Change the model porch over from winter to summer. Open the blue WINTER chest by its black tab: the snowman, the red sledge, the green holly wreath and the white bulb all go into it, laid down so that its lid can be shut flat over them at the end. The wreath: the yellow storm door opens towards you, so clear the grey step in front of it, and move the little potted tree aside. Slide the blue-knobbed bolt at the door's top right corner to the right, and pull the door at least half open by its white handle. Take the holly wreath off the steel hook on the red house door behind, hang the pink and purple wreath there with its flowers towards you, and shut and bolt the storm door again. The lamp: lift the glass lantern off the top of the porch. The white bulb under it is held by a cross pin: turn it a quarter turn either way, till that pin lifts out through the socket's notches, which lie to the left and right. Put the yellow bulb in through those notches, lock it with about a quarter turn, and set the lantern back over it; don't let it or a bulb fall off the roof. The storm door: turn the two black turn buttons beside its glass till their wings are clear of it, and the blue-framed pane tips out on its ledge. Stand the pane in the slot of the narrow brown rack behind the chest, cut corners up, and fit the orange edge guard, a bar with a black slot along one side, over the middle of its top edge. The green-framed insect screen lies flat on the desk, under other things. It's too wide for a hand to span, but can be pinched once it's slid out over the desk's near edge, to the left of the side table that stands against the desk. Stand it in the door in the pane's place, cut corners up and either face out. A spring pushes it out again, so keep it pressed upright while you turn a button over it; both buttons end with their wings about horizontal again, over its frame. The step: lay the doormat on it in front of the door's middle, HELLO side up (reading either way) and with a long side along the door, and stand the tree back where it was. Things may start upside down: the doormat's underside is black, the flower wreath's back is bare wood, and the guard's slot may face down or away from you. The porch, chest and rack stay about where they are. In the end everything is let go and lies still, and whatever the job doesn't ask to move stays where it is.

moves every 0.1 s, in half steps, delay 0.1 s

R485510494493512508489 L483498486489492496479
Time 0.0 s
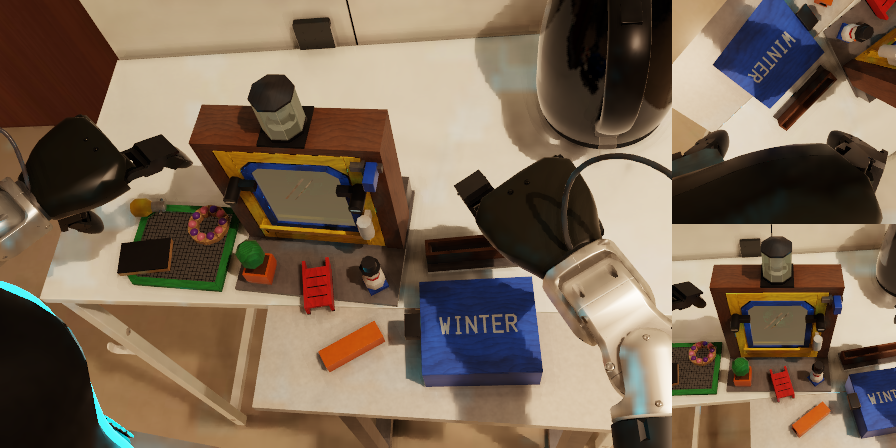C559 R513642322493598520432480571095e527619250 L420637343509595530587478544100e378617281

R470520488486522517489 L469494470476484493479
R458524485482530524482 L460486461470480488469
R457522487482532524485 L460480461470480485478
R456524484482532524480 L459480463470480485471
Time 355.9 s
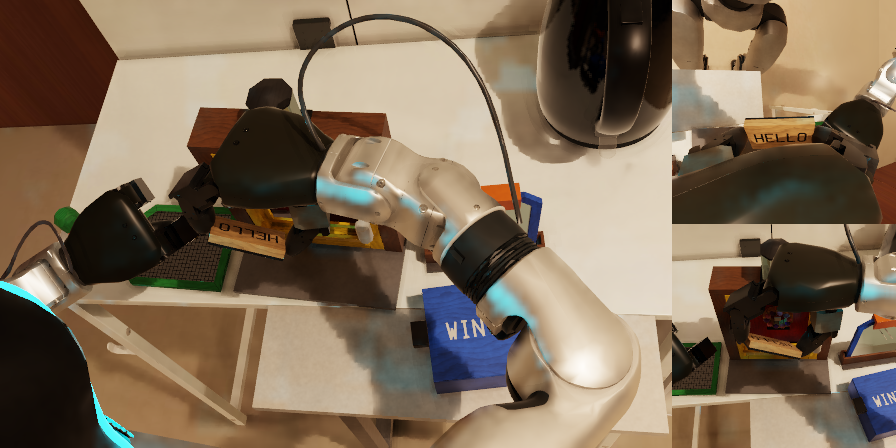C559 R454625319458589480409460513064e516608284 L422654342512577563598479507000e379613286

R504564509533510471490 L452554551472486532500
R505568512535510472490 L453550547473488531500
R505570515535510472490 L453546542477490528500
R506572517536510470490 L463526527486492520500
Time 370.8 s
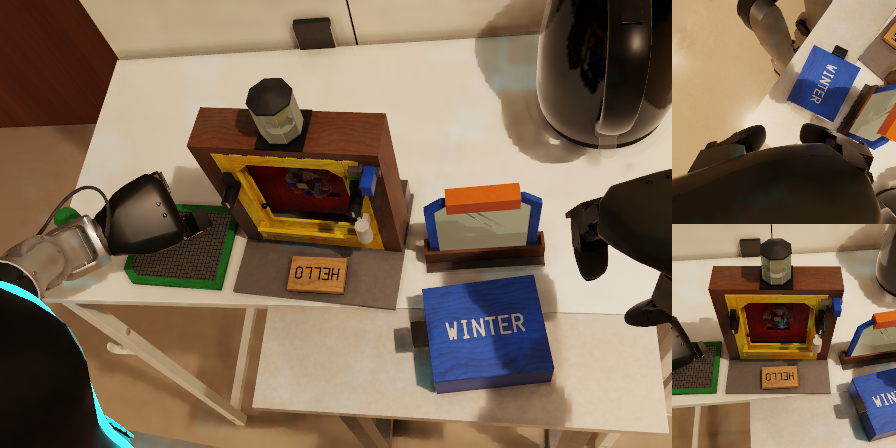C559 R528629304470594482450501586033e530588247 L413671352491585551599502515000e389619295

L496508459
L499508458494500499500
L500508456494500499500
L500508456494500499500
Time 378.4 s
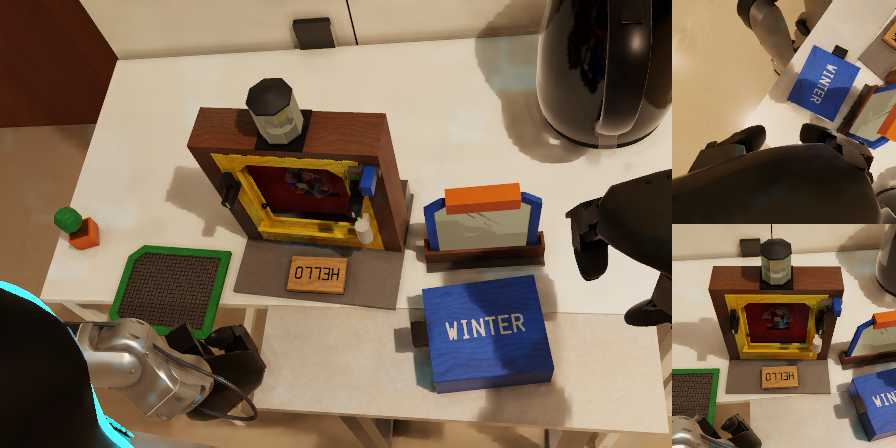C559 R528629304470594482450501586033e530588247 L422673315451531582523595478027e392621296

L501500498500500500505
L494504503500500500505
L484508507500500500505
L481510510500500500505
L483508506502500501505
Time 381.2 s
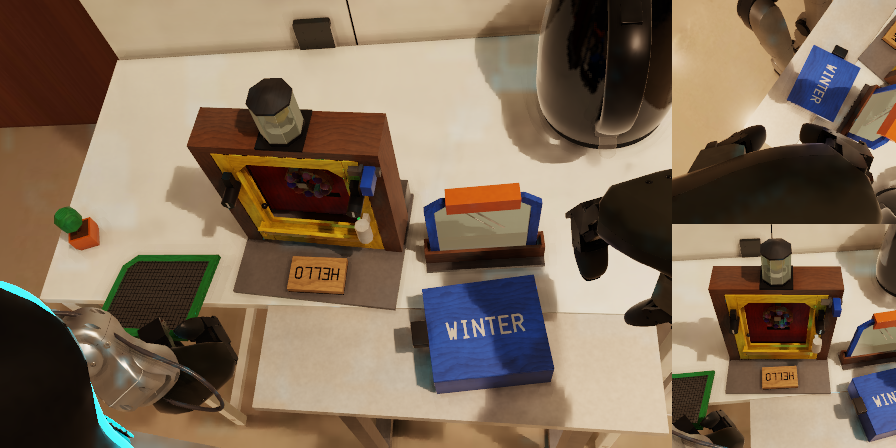C559 R528629304470594482450501586033e530588247 L416664315452536580527593475005e385610295

L511436497473496463499
L515438497472498461499
L516440496472498461499
L517442494472498461499
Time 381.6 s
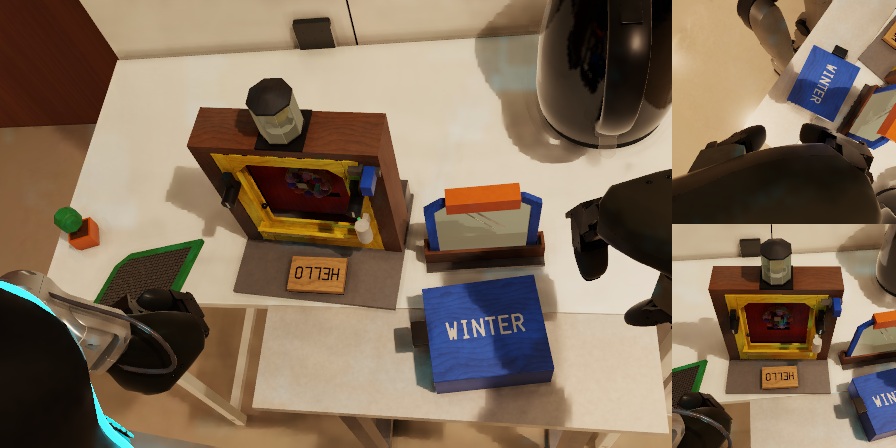C559 R528629304470594482450501586033e530588247 L415653315459556571546581463005e379597291

L517442494473496459499
L515444495473496459499
L515444497473496459499
L516444496475496460499
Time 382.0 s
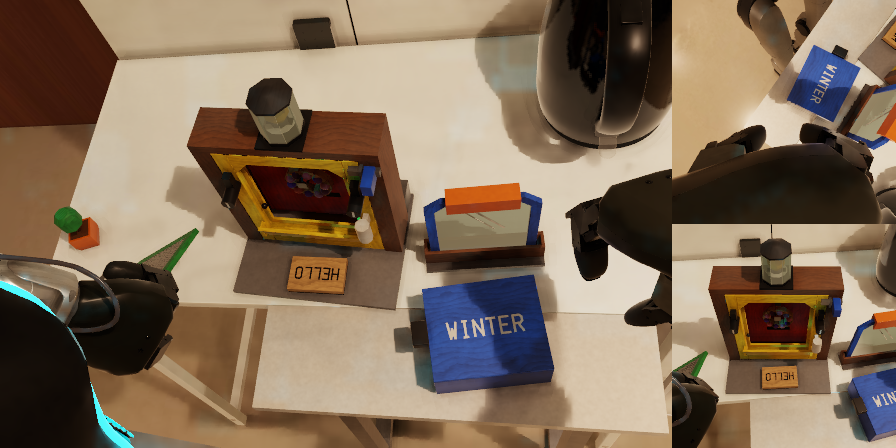C559 R528629304470594482450501586033e530588247 L417643314473576560564560452005e377589285

L516446496475494460499
L517446494475494460499
L518446497475494460499
L518446497477494459499
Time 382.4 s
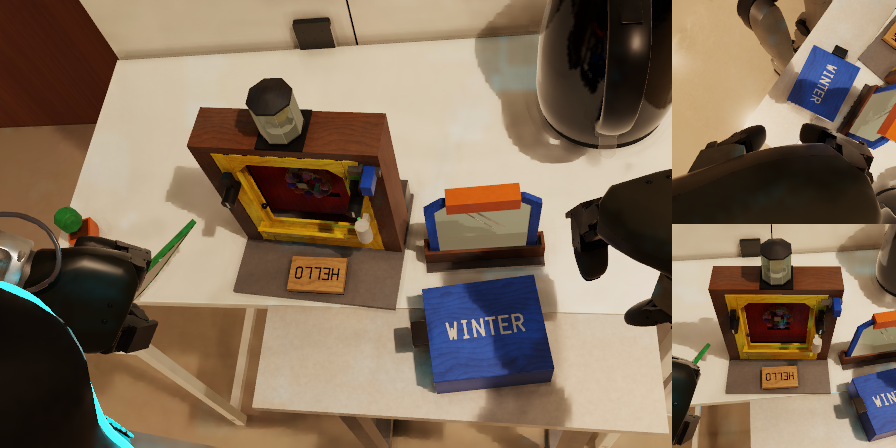C559 R528629304470594482450501586033e530588247 L419635313490588546576537446005e376585282

L519448495477494459499
L519448495478492458499
R489494503511498513500 L521448496478492458499
R477490508520496525500 L521448496479492456499
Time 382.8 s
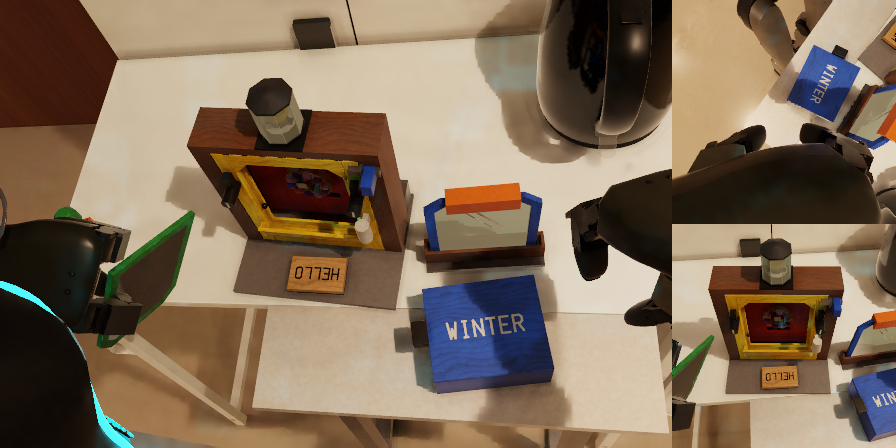C559 R528629304469594483449499586033e530588247 L421627311509594533584510446005e376584280

R469486510526496536500 L523450497481492457499
R468484512527496537500 L523450497481490457499
R466484511529496538500 L523454497481490457499
R466482511530496536500 L522454494479490456499
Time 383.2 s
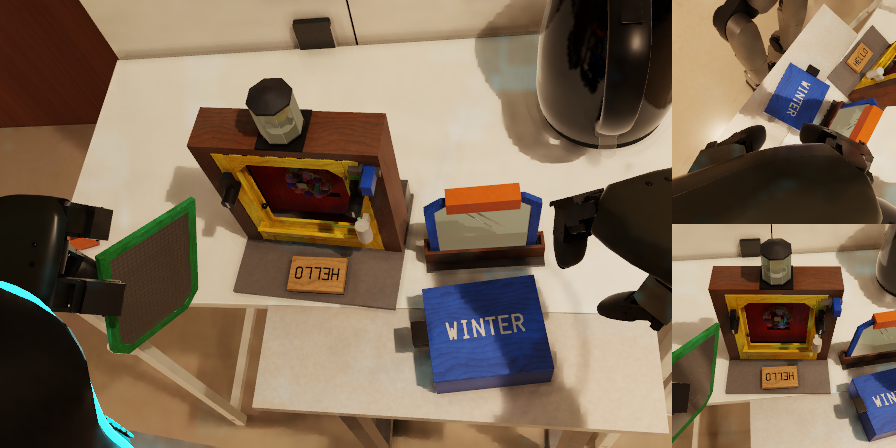C559 R522626306450586497450474583033e531590247 L424620310531592522585484450005e375583279

R468484512530496536500 L523456497482488455499
R468484512530496536500 L524456498482488455499
R469484510529496538500 L525458501483486453499
R469482510527496537500 L528460500483488453499
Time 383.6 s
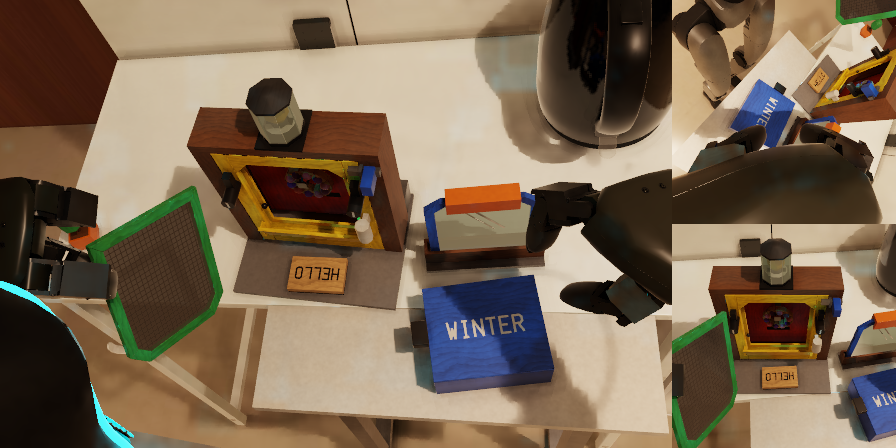C559 R516624308432573510457449574033e531594248 L428614309552584514581458458005e375583278

R469482510530494536500 L527462502485486454499
R471482511530496536500 L529462503485486454499
R470484508529494533500 L530464504486484455499
R470484508528494532500 L529464505486482455499
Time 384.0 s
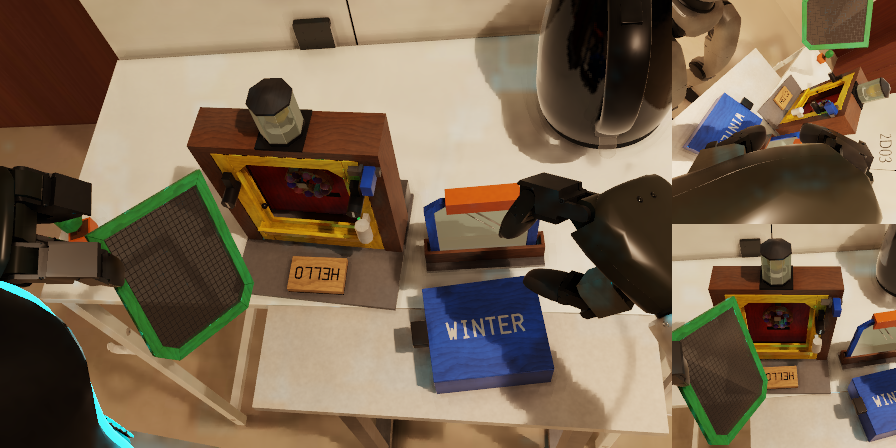C559 R510621311417553520469428562033e531600250 L432609308570570512570436469005e375583278

R469484510529494533500 L531466506486482455499
R469484510528496535500 L531470511486480455499
R470484508529496533500 L534474513488480456499
R470484508528494532500 L536476514488478456499
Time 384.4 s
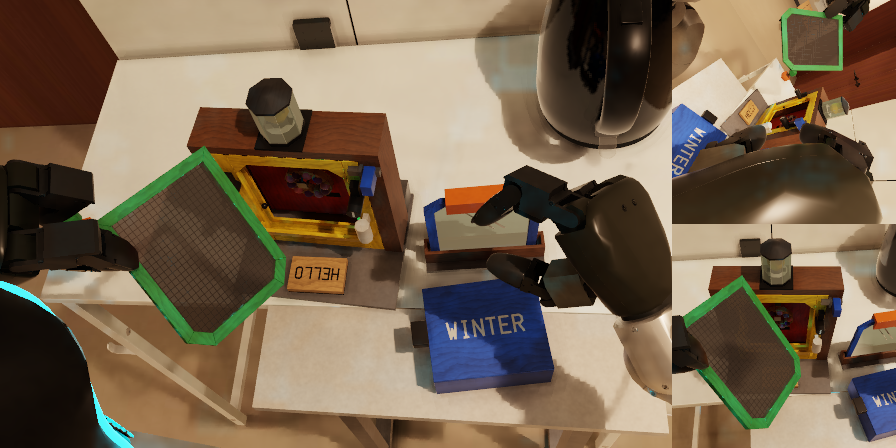C559 R504618313408529525486413547033e530609254 L438605309584552515554418481005e375585279

R470484508528494532500 L538478515490478457499
R468484507529494533500 L540482518489476459499
R468484507529494533500 L543486522491474460499
R467484509530494531500 L546490524491472463499
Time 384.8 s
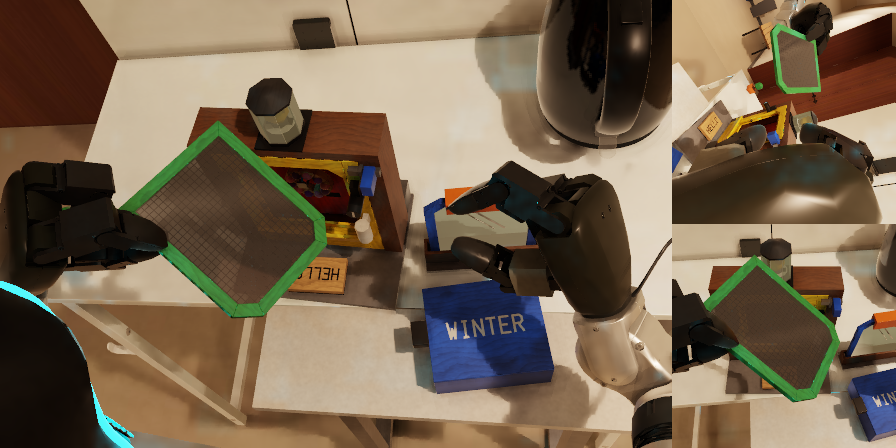C559 R499615315403503526505405531033e526618258 L445603311592530523533406492005e376593284

R471484506528494528500 L547496527496472467499e521592540
R474488506523496525500 L542498524497474473499e526594531
R478490501517496519500 L533492523503476479499
R484494500512496511500 L522484515509484489499
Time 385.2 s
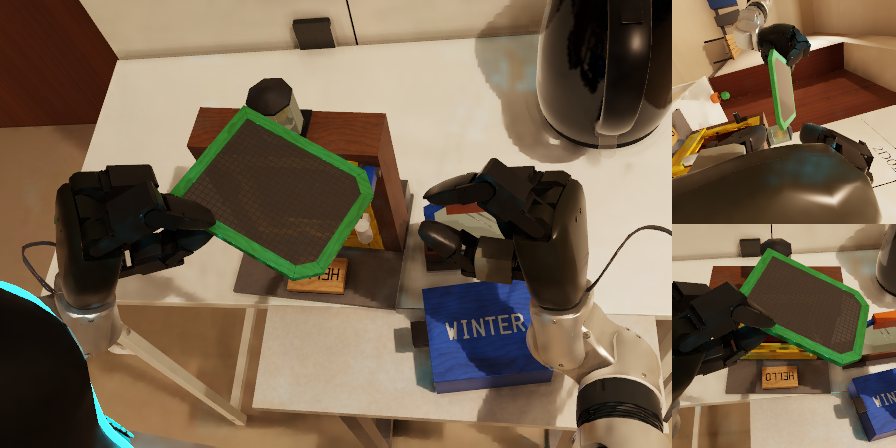C559 R495613316404483524521404517033e520625263 L454604315592515537516401502005e380607291

R486494501511494509500 L519492511505488491499
R484494500511494509500 L518494508504492493499
R484496500509494508500 L519496506505494491499
R485496498508496507500 L514498508504492493499e519538499
